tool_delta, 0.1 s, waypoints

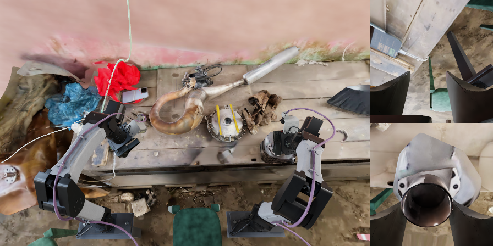R 407 879 379, -5 87 49, 100 1 9, 60. L -285 831 361, 16 98 11, 58 -1 -82, 60. Camera 981, -2 86 51, 100 2 0

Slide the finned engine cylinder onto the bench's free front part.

R501439489514506501460 L500499500500500500499
